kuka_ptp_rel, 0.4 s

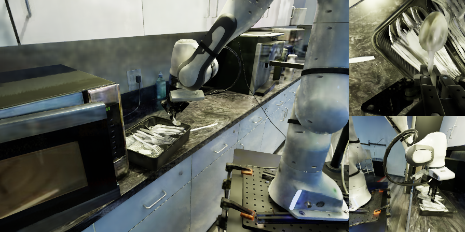R joints -12 0 -12 -145 -10 160 38, 477 -211 117, 20 -14 -97, 81 58 9, 9. Camera 224 615 513, 26 -87 -41, -96 -28 -1

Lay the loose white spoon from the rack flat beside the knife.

PTP_REL {A1 -3.28, A2 0.75, A3 -2.57, A4 1.44, A5 -1.13, A6 -1.59, A7 5.85}
GRIP(0.0)
